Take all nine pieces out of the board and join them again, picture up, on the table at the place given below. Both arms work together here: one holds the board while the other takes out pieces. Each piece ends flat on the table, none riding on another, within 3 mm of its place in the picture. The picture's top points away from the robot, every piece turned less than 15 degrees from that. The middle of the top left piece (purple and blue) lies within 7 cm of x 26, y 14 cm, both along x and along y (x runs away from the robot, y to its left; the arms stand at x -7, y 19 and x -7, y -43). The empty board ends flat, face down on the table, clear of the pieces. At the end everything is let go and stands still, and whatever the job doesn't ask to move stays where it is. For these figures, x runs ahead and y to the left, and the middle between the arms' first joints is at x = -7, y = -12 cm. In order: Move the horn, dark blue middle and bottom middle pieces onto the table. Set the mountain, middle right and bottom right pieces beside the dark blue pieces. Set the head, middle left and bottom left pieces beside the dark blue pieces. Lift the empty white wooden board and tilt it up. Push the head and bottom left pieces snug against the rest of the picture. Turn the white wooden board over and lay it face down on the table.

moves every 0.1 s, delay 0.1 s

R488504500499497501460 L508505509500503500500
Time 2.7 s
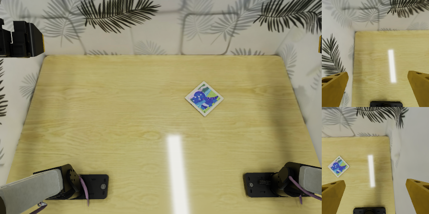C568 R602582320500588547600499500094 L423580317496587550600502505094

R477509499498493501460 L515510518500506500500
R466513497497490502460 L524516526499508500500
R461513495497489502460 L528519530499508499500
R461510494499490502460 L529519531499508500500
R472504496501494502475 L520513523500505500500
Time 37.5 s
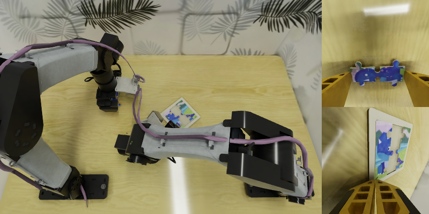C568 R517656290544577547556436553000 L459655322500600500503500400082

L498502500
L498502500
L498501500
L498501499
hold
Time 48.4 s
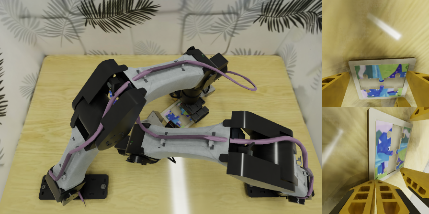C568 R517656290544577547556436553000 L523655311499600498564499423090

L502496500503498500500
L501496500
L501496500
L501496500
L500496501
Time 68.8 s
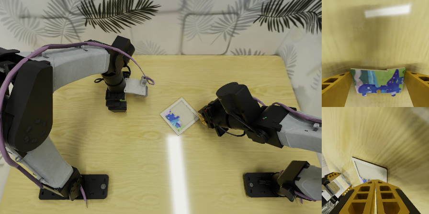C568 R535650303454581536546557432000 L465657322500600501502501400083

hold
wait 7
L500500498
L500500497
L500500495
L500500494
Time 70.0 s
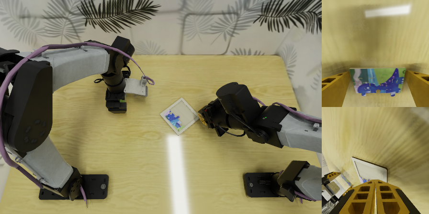C568 R535650303454581536546557432000 L465657322500600501503501400087

L500500494
L500500495
L500500496
L499500496
L499500496
L500500496
L500500497
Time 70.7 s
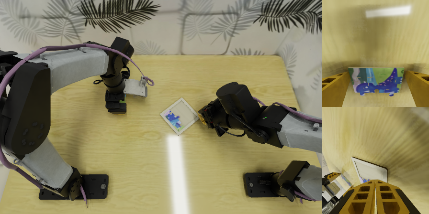C568 R535650303454581536546557432000 L465657321500600502504502400088

L500500497
L500500497
L500500498
hold
hold
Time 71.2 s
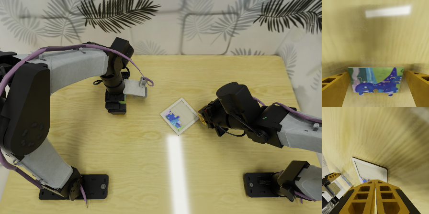C568 R535650303454581536546557432000 L465657321500600501504501400088

hold
hold
hold
hold
L500499501
L500500500
hold
L500500499
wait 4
R500506500500500501500 L500499499500500500506
R500512500500501503500 L500499500501500500506
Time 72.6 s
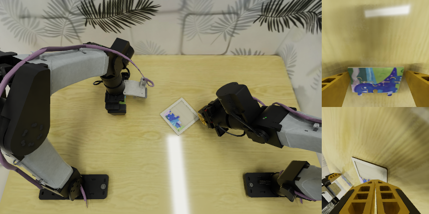C568 R535650303454581537546557432000 L465657320500600500504500400089

R500516500 L501498501
R501521499 L501497503
R501519499 L501494504503500499500
R500515500 L502491505504500498500
R501511499 L502486507505500498500
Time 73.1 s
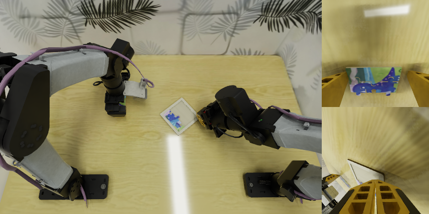C568 R534654303453580537545558432000 L465657319499600500504500400093

R501509499 L503482510507500497500
R502508498 L513477507507500497500
R503508497 L523473504506499497500
R503509497 L535475500504493498500
R504509496 L542477501503486497500
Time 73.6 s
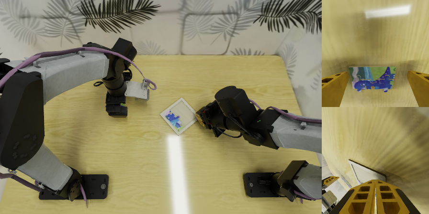C568 R534654304452579538544559433000 L469653317500600502502502400093

R503508497 L539480504503483497500
R502505498 L538485502502478498500
L539490500500474498500
R501502499 L530495501499478499500
R501502499 L532497500499476499486
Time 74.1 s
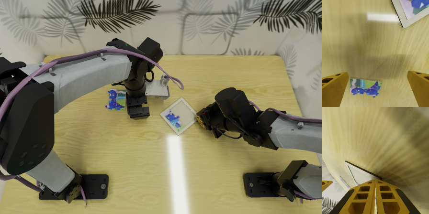C568 R534656303452579537544559432000 L484648314501600503517503402093

R502502499 L535496498499474499486
R502502499 L530496501501478498493
R502502499 L534497497501478498500
R501502499 L535498494500476499500
R501502499 L531498498500479499500
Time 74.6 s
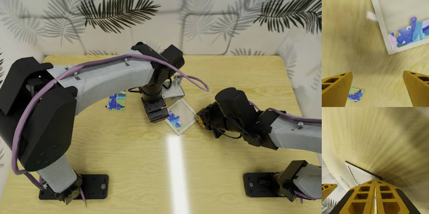C568 R534656303452579537544559432000 L495648310499600500539501408080

R501502499 L532500495501480498510
R501502499 L528502493501481498510
R501502499 L528503494501482499505
R502502499 L527503496501484498500
R501501499 L522501501502487498500
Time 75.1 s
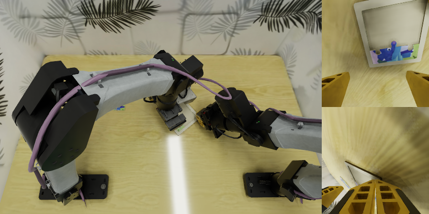C568 R534656303452579537544559432000 L505649304498600499556500417089

R501501499 L516502503502490498500
R501501499 L514503505503493498500
R501501499 L513505504503495498500
R501501499 L514506505503496497500
R501501499 L513507505503496497500
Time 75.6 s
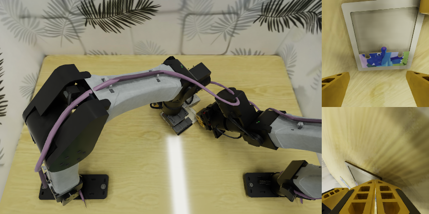C568 R534656303452579537544559432000 L509651301497600498562500421089

R501501499 L512509505503497498500
R502501499 L511510503502497498500
R502501499 L509509504502497498500
R502501499 L508506506502497498500
R501501499 L507504508502498498500
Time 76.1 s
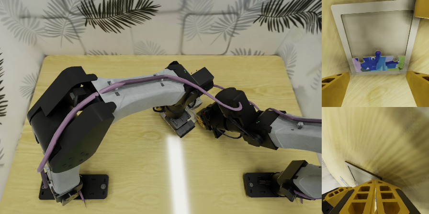C568 R534656303452579537544559432000 L510653299498600498563500422089

R502501499 L507503508502498498500
L507503508502498498500
R502501499 L507503508502498498500
L507502507502498498500
L506500507502499498500
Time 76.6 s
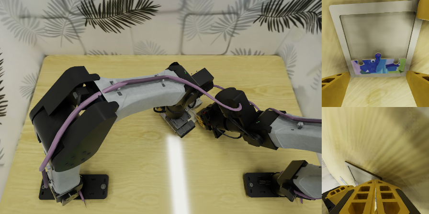C568 R534656303452579537544559432000 L511654299498600498564500423089

L505497506
L504497505
L502498502
hold
hold
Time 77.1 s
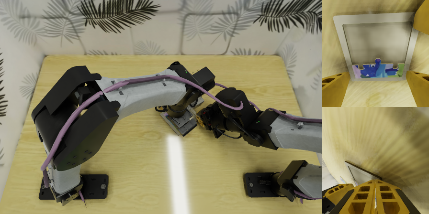C568 R534656303452579537544559432000 L513654301500600500564500423089

hold
L500502499
L501504498500499500500
L501507498
L500510499
L498510498
L497509497
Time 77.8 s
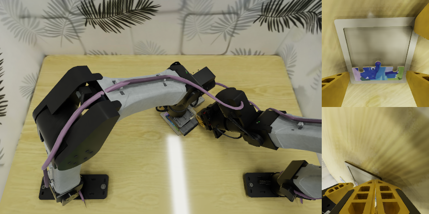C568 R535656303452579537544558432000 L514655301501600501565500424089

L496507496
L495506496
L495506495
L495506495
L496505496
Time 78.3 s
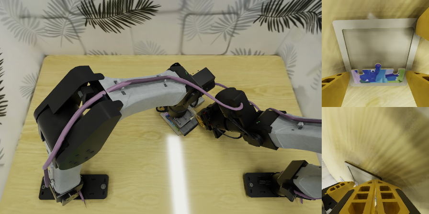C568 R535656303452579537544558432000 L514656301501600501565500424089

L497504497
L497503497
L497503497
L497503497
L497503497
L497503497
L497503497
L497503497
L497503497
L497503497
L499498499499500500500
L501494501500500499500
L502489501501500498500
L503485502502500497500
L500486501501500499500
L498488499499500500500
L495489498498500502500
L495488498
L496490498
L501492501
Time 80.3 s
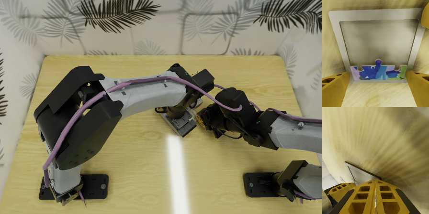C568 R535656303452579537544558432000 L512656300498600499565501424089

L502492503
L502492503
L503492503
L503492503
L503492503
L503492503
L504493503
L504494503
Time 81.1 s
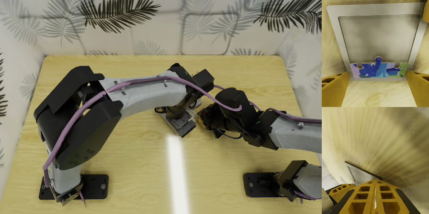C568 R535656303452579537544558432000 L512655300497600499565501424089

L503495502
L502496501
L502497501
L502497501
L502497501
L501497501
L501497501
L501498501
L501498501
L501498501
L501498501
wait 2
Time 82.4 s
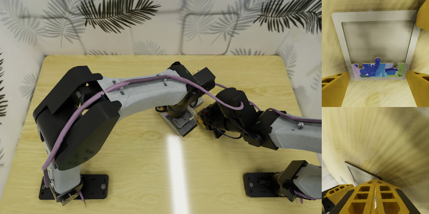C568 R535656303452579537544558432000 L512654300499600499565500424089

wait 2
L501502500
L501504500
L501507500
L501509500
L500510499
L499510498
L498510497
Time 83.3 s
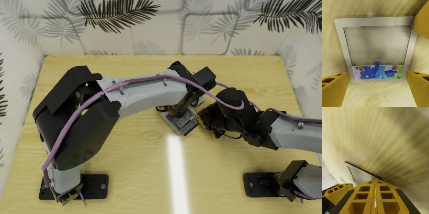C568 R535656303452579537544558432000 L514654301501600501565500424089

L497510497
L496510496
L496510496
L496510496
L496509496
L497507498
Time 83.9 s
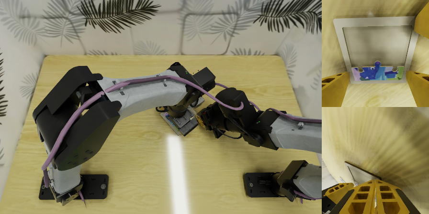C568 R535656303452579537544558432000 L513655301501600501565500424089

L498506499
L499505499
L499504499
L499502499
L499502500
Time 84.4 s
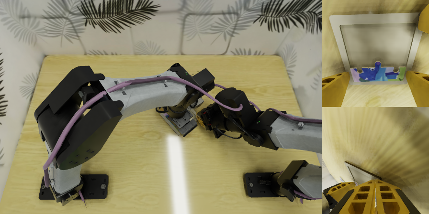C568 R535656303452579537544558432000 L513656301500600500565500424089

L499502499
L499502499
L499502499
L499502500
L499502500
L499502499
L499502499
L499502499
L499502500500500500491
L499502499500500500491
L500502499500500500495
L500502499
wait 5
L499502499
hold
L499502499
hold
hold
L500501499
L500501499
L500501499
hold
hold
L501497499501500498500
L503493499
L503488500502500496500
L504484501503500495500
L504484501503500495500
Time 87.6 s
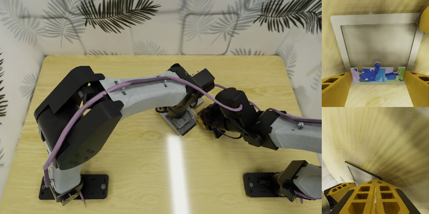C568 R535656303452579537544558432000 L513656301500600501565501424081

L504484501502500496500
L504484501502500496500
L504484501502500496500
L504484501502500496500
L504484501502500496500
L504485501502500496500
L504486502502500497500
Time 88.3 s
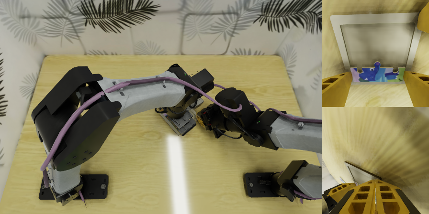C568 R535656303452579537544558432000 L513655301501600501565500424081

L503489502502500498500
L502493502
L501497501
L502498502
L502498502
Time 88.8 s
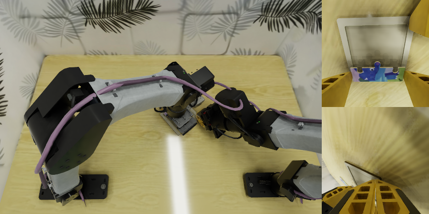C568 R535656303452579537544558432000 L513653301503600502565499424081

L503498502
L502498502
L502499502
hold
hold
